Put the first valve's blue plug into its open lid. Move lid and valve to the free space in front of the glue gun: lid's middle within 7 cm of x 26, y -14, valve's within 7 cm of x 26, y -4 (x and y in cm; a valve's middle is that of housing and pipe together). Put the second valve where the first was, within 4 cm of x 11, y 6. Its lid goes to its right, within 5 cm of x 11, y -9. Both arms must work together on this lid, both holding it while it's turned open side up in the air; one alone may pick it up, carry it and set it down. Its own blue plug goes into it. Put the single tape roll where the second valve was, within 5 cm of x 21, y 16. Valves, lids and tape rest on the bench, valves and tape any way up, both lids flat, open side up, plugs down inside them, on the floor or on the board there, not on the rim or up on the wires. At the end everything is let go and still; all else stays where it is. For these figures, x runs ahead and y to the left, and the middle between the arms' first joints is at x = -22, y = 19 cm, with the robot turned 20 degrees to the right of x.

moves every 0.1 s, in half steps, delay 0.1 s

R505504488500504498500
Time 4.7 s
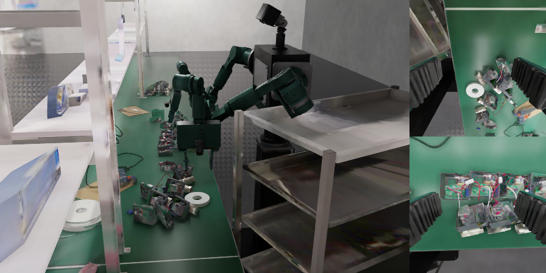C520 R449674807474596498492500600080e507653832 L493647580500600501400500491080e505622624

R512504479500506496500
R525512454499514494491
R535518433497524492491
R545524416497528488487
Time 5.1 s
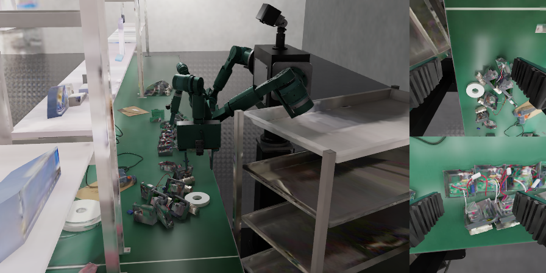C520 R452676801477597499502501600074e508654825 L494647580500600501400500491080e505622624

R550530407497532486490e510512423
R548540404495532485486e520514426
R547548410495532485489
R547558416497532486486
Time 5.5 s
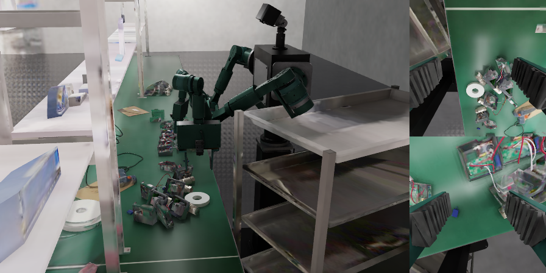C520 R464685779488599501531503595055e513658807 L494647580500600501400500491080e505622624

R544566420497532486490
R537564433497528488489
R532560443497524490492
R522540462499516494494
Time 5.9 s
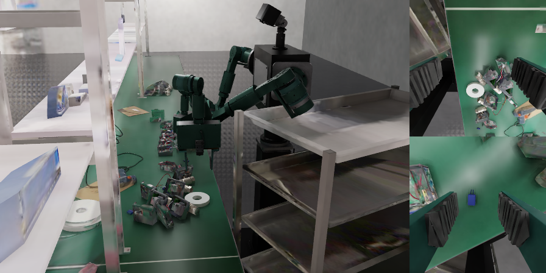C520 R471700764498600500553502585040e522661794 L494647580500600501400500491080e505622624

R514524479500508496500
R507510493
hold
hold
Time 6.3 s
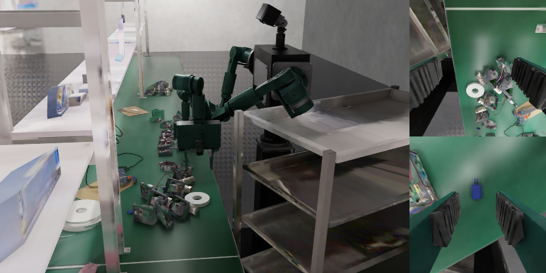C520 R473703761499600500556501583038e526662791 L494647580500600501400500491080e505622624

hold
R500510498
R502520496500498500500
R502536496498496500500
R505548494
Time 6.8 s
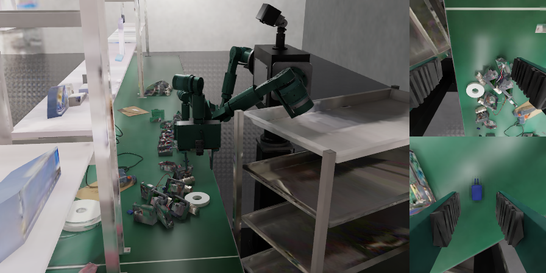C520 R473706761499600499555501583038e527662791 L494647580500600501400500491080e505622624

R504544496
R502540498
R500532500
R500524500
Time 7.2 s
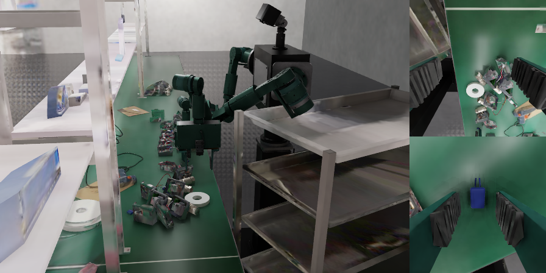C520 R474716760499600499555501584038e531664792 L494647580500600501400500491080e505622624

R500512500500498500495
R500502500500498500495
R500500500500500500492
R500500500500500500492
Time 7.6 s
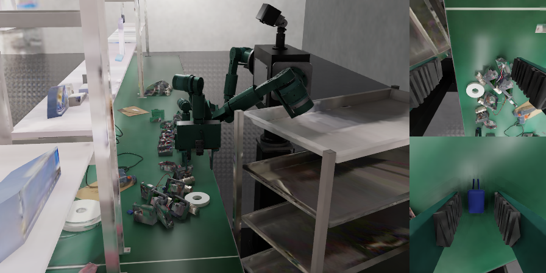C520 R474718761500600499555501584033e532664792 L494647580500600501400500491080e505622624

R498500498500500500492
R498500498500498500492
R500500498500498500492
R502498496500496500492
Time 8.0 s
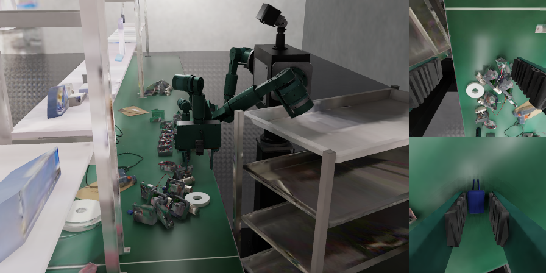C520 R474718761500600500555501583023e531664792 L494647580500600501400500491080e505622624

R500498500500498500492
R500500500500500500492
R498500500500500500495
R500500500500500500495
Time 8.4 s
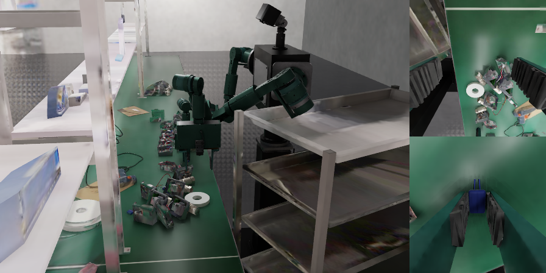C520 R474718760500600499554501584019e531664792 L494647580500600501400500491080e505622624

R500498500500500500506
hold
hold
hold
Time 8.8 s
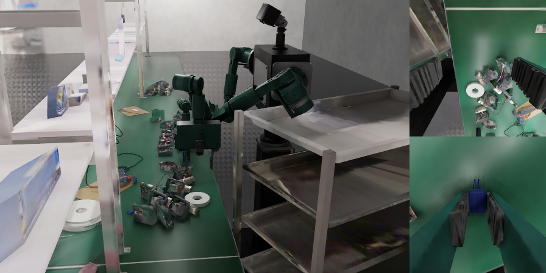C520 R474718760500600499554501584019e531664792 L494647580500600501400500491080e505622624

R500486500
R500470500
R493440491
R486416484
R477440473500532502500
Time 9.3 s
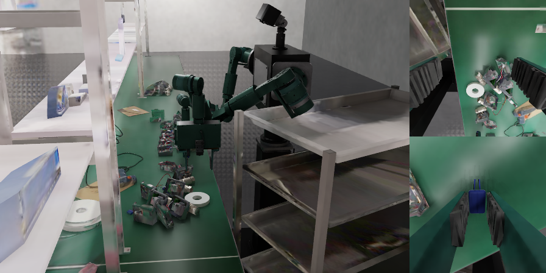C520 R474709759501600499554500584020e528662789 L494647580500600501400500491080e505622624

R473470467500564500500
R470484461500568500500
R463490454500568500500
R463494452500568500500e477466449
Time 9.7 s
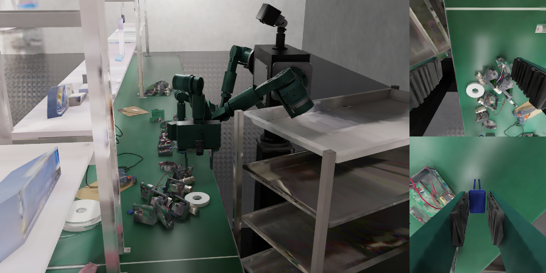C520 R466702751500600500589500546020e524655776 L494647580500600501400500491080e505622624

R463494450500568500500e474466461
R461494452500566500500
R461494452500566500500
R463494452500564500500
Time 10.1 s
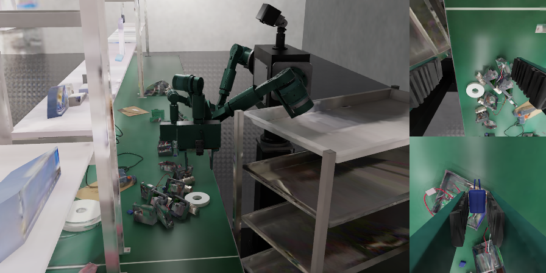C520 R458701741500600500600500494020e519647766 L494647580500600501400500491080e505622624

R465496454500560502500e465466484
R475496469500542502500e467484509
R483498486500522500500
R491498493500510500500
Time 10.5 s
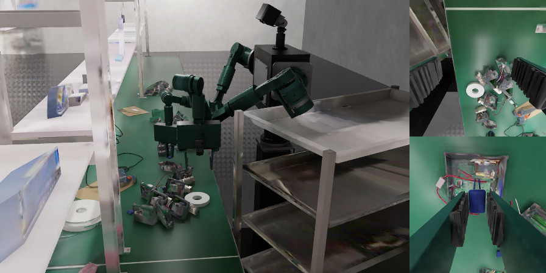C520 R453701733500600500592500462020e514642761 L494647580500600501400500491080e505622624

hold
hold
hold
R500508500
R498518502
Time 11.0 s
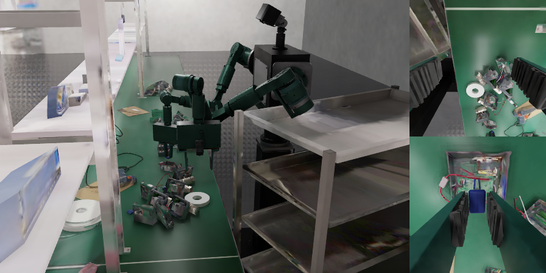C520 R452701733499600500592501461020e513641762 L494647580500600501400500491080e505622624

R496532502
R494544501e484514535
R496542502e482516538
R495538506
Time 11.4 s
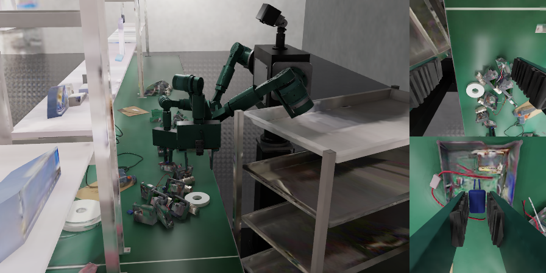C520 R451708733500600500592500460020e512643765 L494647580500600501400500491080e505622624

R498530502
R500522500
R500510500500500500514e492504515
R502504502500498500509e493504513
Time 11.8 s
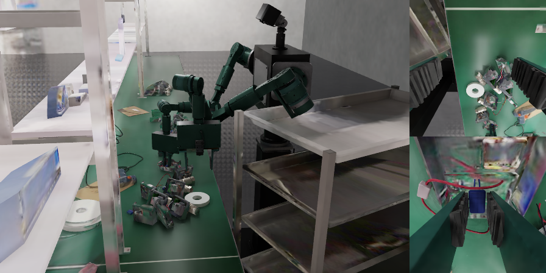C520 R450712732498600498592501460023e511644767 L494647580500600501400500491080e505622624

R502502504
R504504502
R504502502
R504502502
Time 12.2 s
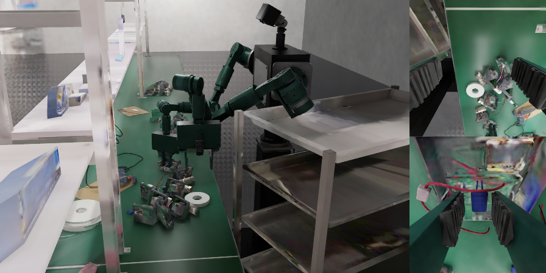C520 R449713732498600498592501461029e510644769 L494647580500600501400500491080e505622624

R504502500
R504492500
R504484502
R512464499
R523448494e499504508
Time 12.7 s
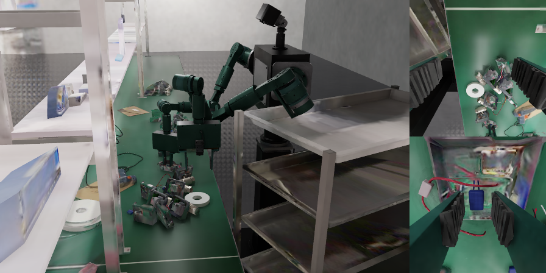C520 R451711734499600500592500461029e511645769 L494647580500600501400500491080e505622624

R545466489e513516511
R562488488
R547496491
R529500493
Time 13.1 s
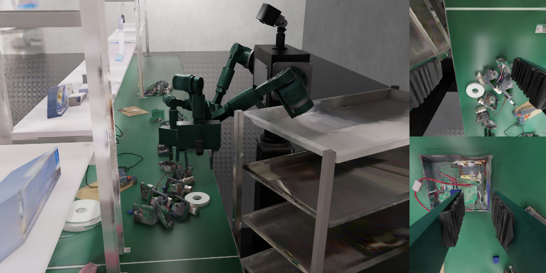C520 R461705731500600500592500461029e515648770 L494647580500600501400500491080e505622624

R512500497e497504512
Re489500513
hold
hold
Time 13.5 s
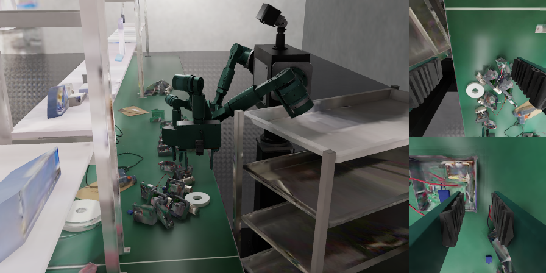C520 R464704730500600499592500462029e516649771 L494647580500600501400500491080e505622624

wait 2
R498512500
R500524502
R502534504
R502542504e494508519
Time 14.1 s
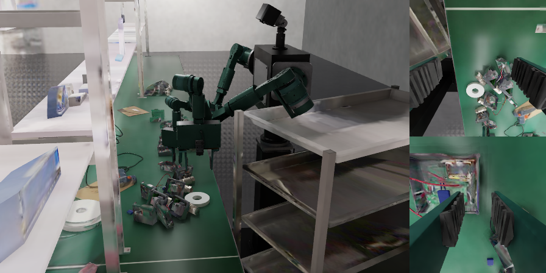C520 R463708731499600499592501462029e516650772 L494647580500600501400500491080e505622624

R500536502e490506521
R500528502
R500514500500502498471
R502504500500502498471
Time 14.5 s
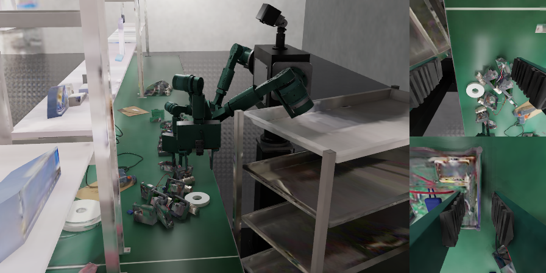C520 R463714731499600500592500461024e516651775 L494647580500600501400500491080e505622624

R502500500500500500481
R500500500500500500492
hold
hold
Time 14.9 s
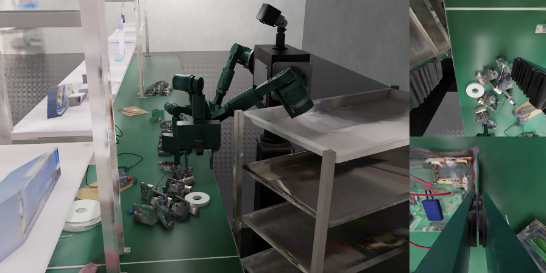C520 R463714731500600500592500460003e515651775 L494647580500600501400500491080e505622624

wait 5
R498492500
R496484500
R484472502500498500498
R474462503
R449470507500488504498
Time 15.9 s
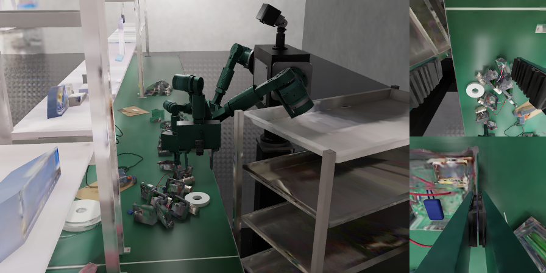C520 R461710731500600500592500462002e511648775 L494647580500600501400500491080e505622624

R429484509502478504498e442466516
R421492510502478504498e436458513
R416494511501478506498
R437504510502484504498
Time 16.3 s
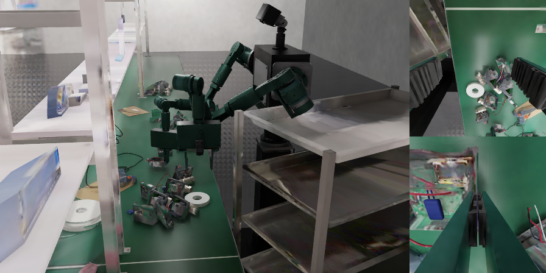C520 R445708733497600501598503479002e501641776 L494647580500600501400500491080e505622624

R453512505500488504498
R468522503500494502498
R478528502
R486522501
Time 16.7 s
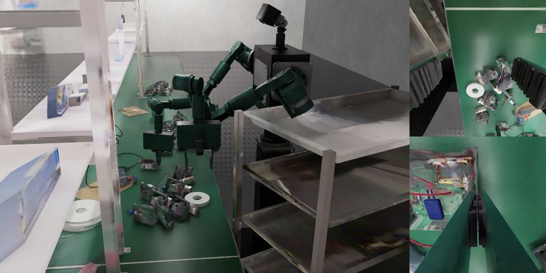C520 R438712734496600501599504484002e496636776 L494647580500600501400500491080e505622624

R492516501
R498508500
hold
hold
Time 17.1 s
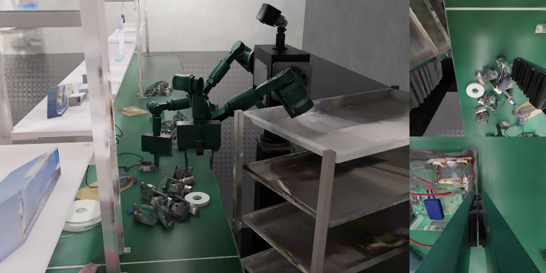C520 R436714734495600500599505484002e495634775 L494647580500600501400500491080e505622624

hold
R500500500500500500525
R500500500500500500525
R500500500500500500517
R500500500500500500505
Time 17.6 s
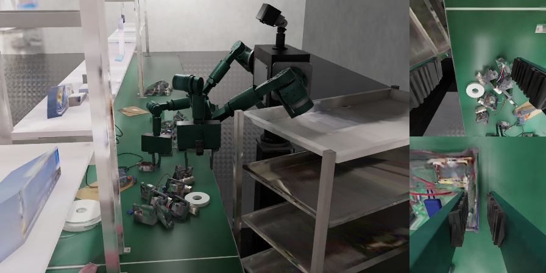C520 R436714734495600500599505484026e495634775 L494647580500600501400500491080e505622624

hold
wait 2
R500486500
R500472500
R504440498
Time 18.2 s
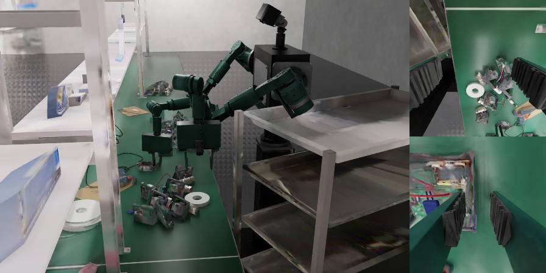C520 R436713734496600501599504484026e495634775 L494647580500600501400500491080e505622624

R507412495
R520426486504478500500
R533446477510458499500
R537468474516446500504
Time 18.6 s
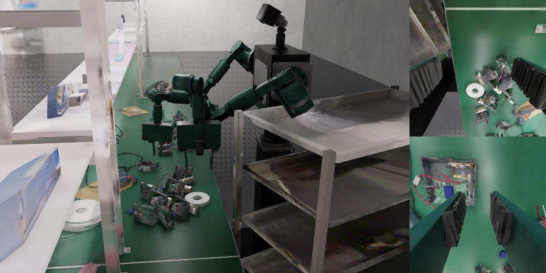C520 R440697732496600504600504500026e495633774 L494647580500600501400500491080e505622624

R539482470518438500500
R544490466518436498505
R548494465518436498500
R550494465518436498500
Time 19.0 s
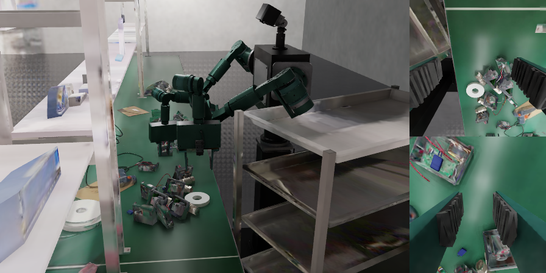C520 R450694725492599515588500548033e496630769 L494647580500600501400500491080e505622624

R550496463518434498500
R550496463518434500506
R550496465518436500506
R550496465518436498505
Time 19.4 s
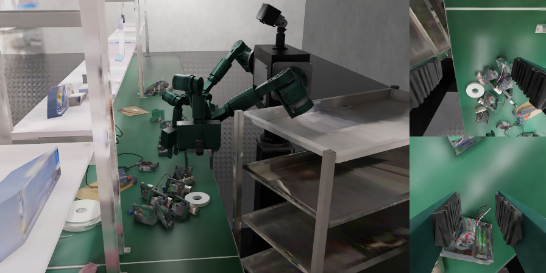C520 R459693719485596522558491581037e500629764 L494647580500600501400500491080e505622624

R550496463518436498500
R550496461516436498500
R548496463516434498500
R548496463518434500506
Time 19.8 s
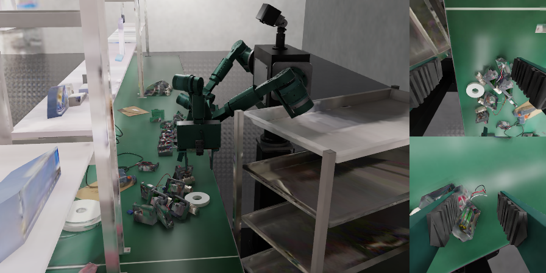C520 R470693711474593525512478597041e504629759 L494647580500600501400500491080e505622624

R550496463518436500506
R548496465516440500500
R544496466516444500500e508490485
R531498477510460499500e503488488
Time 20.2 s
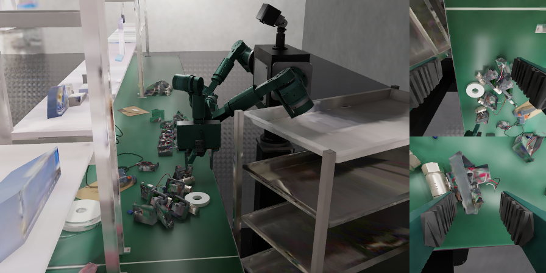C520 R481692703463590522466465587046e507628756 L494647580500600501400500491080e505622624

R518498486506476499500
R509500495504490500500
R502500498
hold
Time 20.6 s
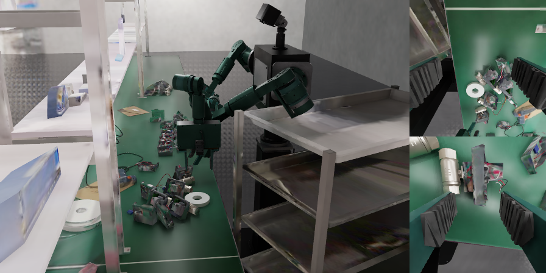C520 R484692701460590520453462579046e508627754 L494647580500600501400500491080e505622624

hold
hold
R494508501501502492500
R487514505502506484500
R477528508505510472500
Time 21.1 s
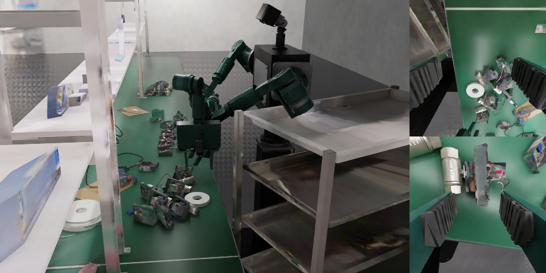C520 R484693700464591520452463579046e508626753 L494647580500600501400500491080e505622624

R469542511508514463500
R475544511504510476500
R485540510499504490500
R491534507
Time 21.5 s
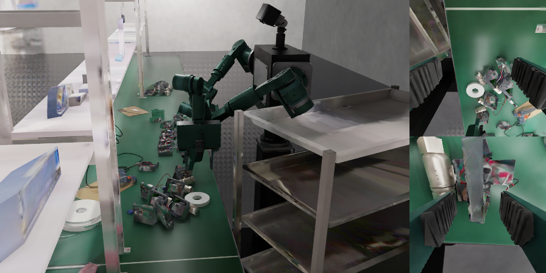C520 R478701702483595525451470582046e506619750 L494647580500600501400500491080e505622624

R495528508
R498514504500500500460
R500504500500500500460
R500500500500500500463
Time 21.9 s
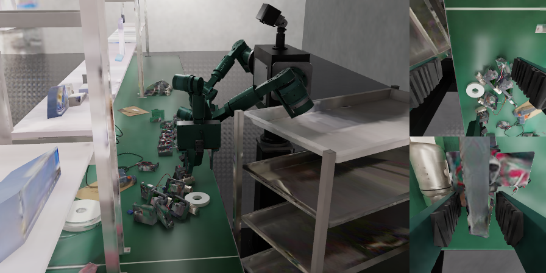C520 R477706704485595526451470582032e506620750 L494647580500600501400500491080e505622624

R500500500500500500475
R500500498500500500477
R502500498500500500477
R500500498500500500477
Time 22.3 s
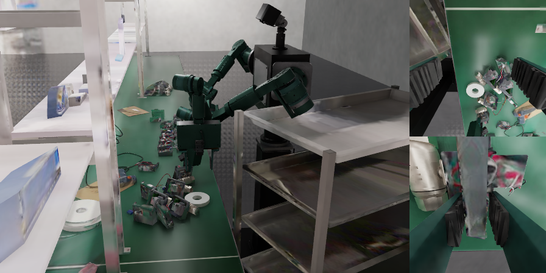C520 R477706705484595526452469582024e506620750 L494647580500600501400500491080e505622624

R498490498
R496480498
R494462501
R490448503
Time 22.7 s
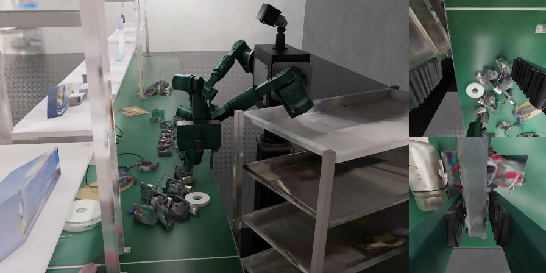C520 R477703704486595526451470582024e506619751 L494647580500600501400500491080e505622624

R491458505
R494472503
R496486502
R498496500
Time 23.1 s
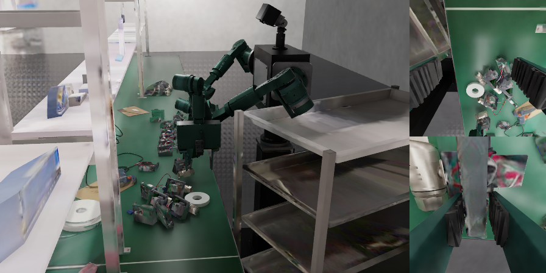C520 R476695704486596526451471582024e503618752 L494647580500600501400500491080e505622624

hold
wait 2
R492498501500492502490
R483500504500486502490
R467502509502472502490
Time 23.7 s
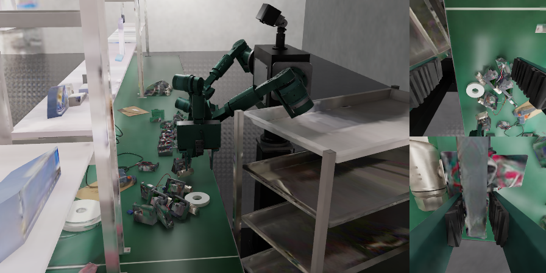C520 R475695704484596525448470580024e502619753 L494647580500600501400500491080e505622624

R453500511504458502490
R444500512504450504490
R438500514502444504490
R434502513502442504490
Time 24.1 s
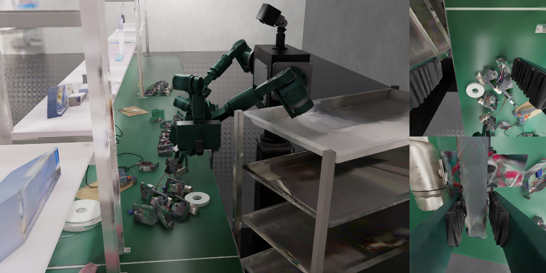C520 R465695706474595519424468557024e497620760 L494647580500600501400500491080e505622624

R430504515502444504490
R424506516502444504490
R418506516501444506490
R422508512501444506490
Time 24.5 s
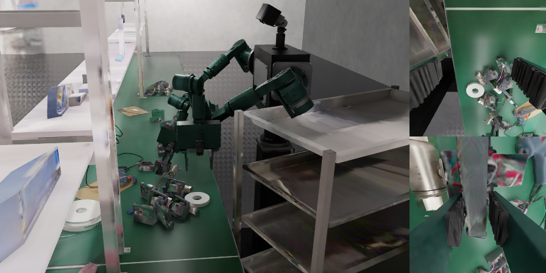C520 R449696709465593506408464517024e489622772 L494647580500600501400500491080e505622624

R431510509500444504490
R449520507500462502490
R463530508500480502490
R481530504500490502490
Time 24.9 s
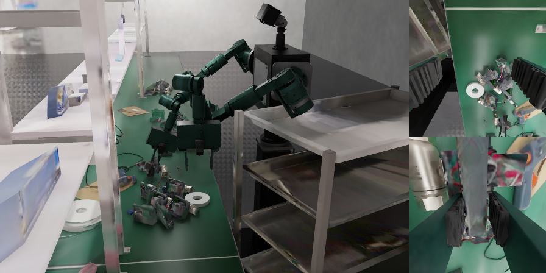C520 R435700711462592494409461485024e484622782 L494647580500600501400500491080e505622624

R496526502
R500522500
R500518498
R500510498
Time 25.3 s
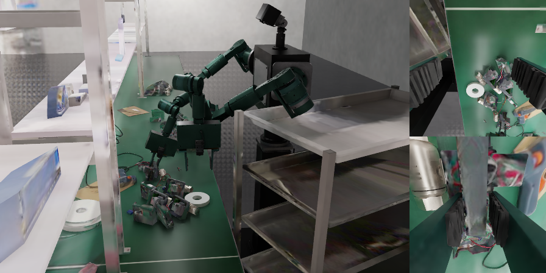C520 R434706712462592493410461483024e485623783 L494647580500600501400500491080e505622624

hold
hold
hold
R500500500500502500523
R500500500500502500523
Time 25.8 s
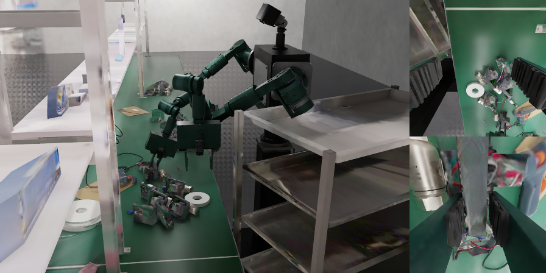C520 R434706712462592493410461483026e485624783 L494647580500600501400500491080e505622624

R500500500500500500518
R500500500500500500507
hold
hold
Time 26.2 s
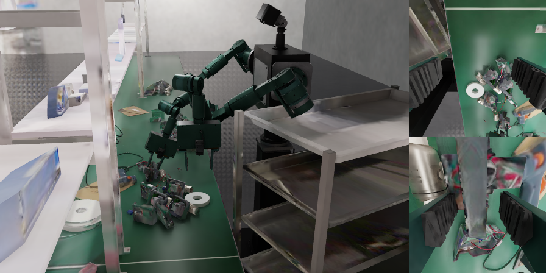C520 R434706711462592492410461483046e485623783 L494647580500600501400500491080e505622624

hold
R506486501
R512472503
R525446515
R535424528500500504500
R538430564499504514500
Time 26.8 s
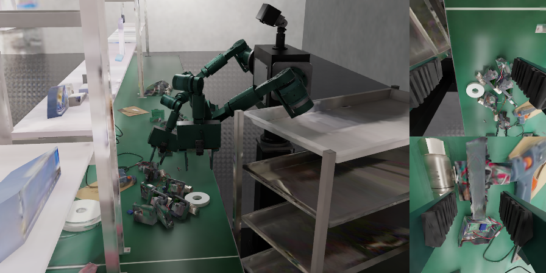C520 R439696712461592492410460483046e483622788 L494647580500600501400500491080e505622624

R538442594498508522500
R537448604498508522493
R535448606500508522493e497508588
R539448605500506522493e502508581
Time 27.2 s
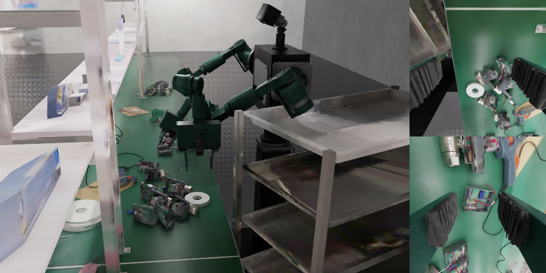C520 R447682731447585492416447489042e479621806 L494647580500600501400500491080e505622624

R539450605498506522495
R534452596498508522495
R533456586498506520500
R522470561499504512500
